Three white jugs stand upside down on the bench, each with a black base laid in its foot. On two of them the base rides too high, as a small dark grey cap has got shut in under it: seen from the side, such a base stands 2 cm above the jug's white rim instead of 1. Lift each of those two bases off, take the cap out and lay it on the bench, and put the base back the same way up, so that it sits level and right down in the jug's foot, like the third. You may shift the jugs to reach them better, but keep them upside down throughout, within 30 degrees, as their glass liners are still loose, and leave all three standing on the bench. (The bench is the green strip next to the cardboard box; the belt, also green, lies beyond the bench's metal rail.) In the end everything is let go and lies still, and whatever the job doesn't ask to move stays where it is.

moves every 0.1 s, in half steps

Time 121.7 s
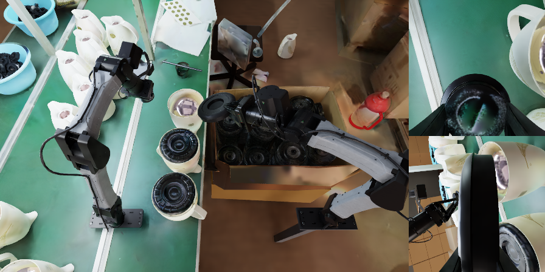C561 R519655364430544555535590473024 L442676395509593537597500476047

R481500515 L425590494496482501490
R464500531498500499490 L461628492493492502490
R452494542 L482644490491496502490
R440492553500500500490 L486644492491498502490
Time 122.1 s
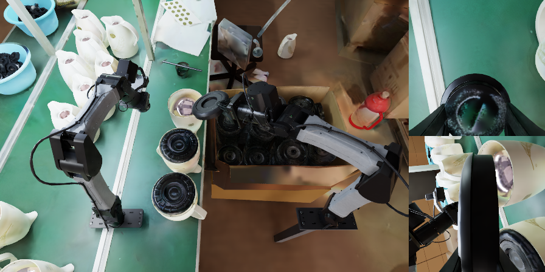C561 R512657369430546555537589471024 L436695395507593537598500480047

R436494560 L486638490493498502490
R434494566500502500490 L486634492
R436496568498502499490 L484636489494498500490
R439494565 L487626488491498502490
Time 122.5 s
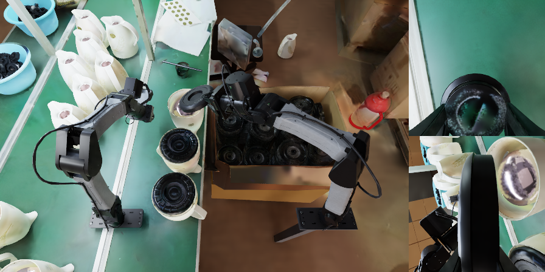C561 R499659378431549553539587470024 L436713395508591540598500480047

R444496562500502500490 L485622487489498503490
R452498555 L485610487487498502490
R460500549 L486598485487498502490
R471502541 L485584487489498503490
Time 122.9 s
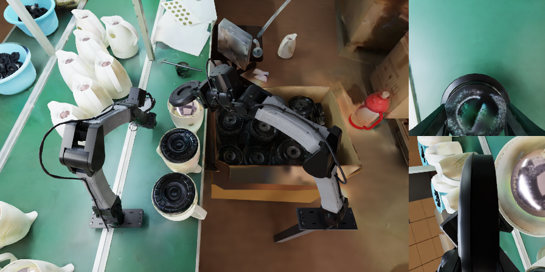C561 R489661385431550553539587469024 L436725395508592539598500480047

R478504537 L485580487491498503490
R490500526 L485564487489498503490
R500498521 L486552485489498503490
R506494514 L487540488491498502490
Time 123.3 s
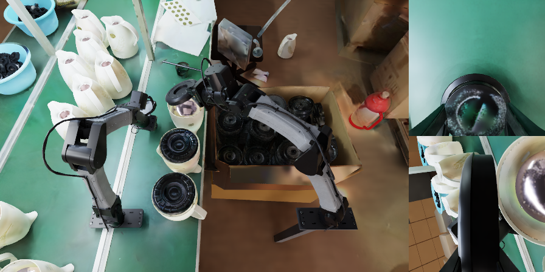C561 R486662388431550553539587469023 L436729395508592539598500480047

R508492515 L487538488491498502490
R508492515 L487538488491498502490
R508492515 L486536490491498502490
R507496512 L486532490491498502490
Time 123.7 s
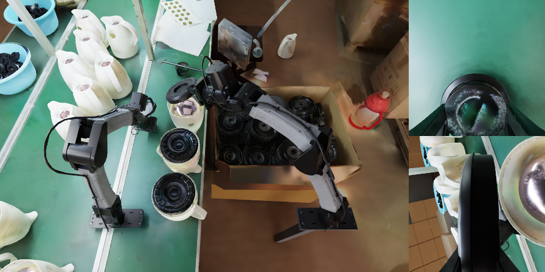C561 R487661389431549554538587469023 L435732394507593536598500481047

R504502507 L492520493
R501504502 L496508499
R500504500
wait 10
R500504500
R500504500
R500504500
hold
hold
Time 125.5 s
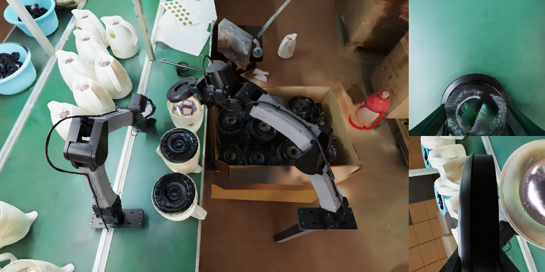C561 R487660389431549554538587469023 L434734393506594535598500482047

R497518503 L500498500500500500518
R494532505 L502498501500500500518
R494546507 L500482500500500500512
R496546507 L500468500
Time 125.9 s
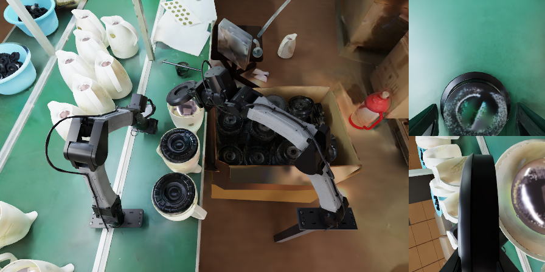C561 R486668391432550554539587469023 L434734392506594533598500482063

R496534505 L501432504
R499524504 L504394514507500498500
R497512503 L504354522513500498500
R497512503 L505328526518500497500
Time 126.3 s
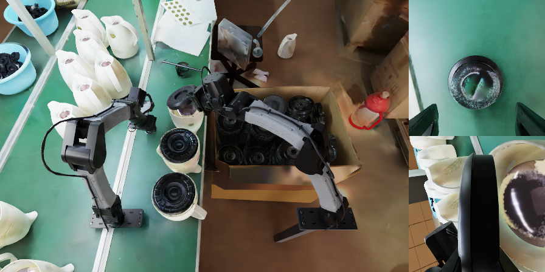C561 R485674392432550554539587469023 L434724390505596527598500482064

R496502505501500502520 L505320525520500498500
R496500505500500500520 L504324520518500497500
R502508499500500500513 L504328514515500498500
R508516494 L502328513513500498500
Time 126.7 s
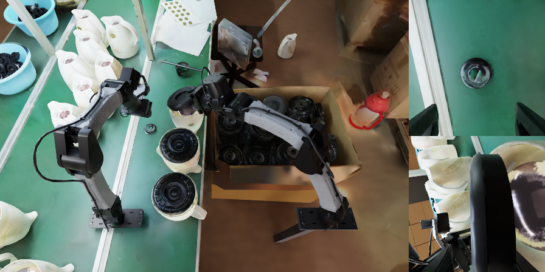C561 R485676392432549554539587469042 L434699392505596529598500482064

R516526488 L508330507516500496500
R524516482 L516338501514500496500
R525488480505500506500 L544378471509512497492
R527476481507500506500 L569410452507524498492
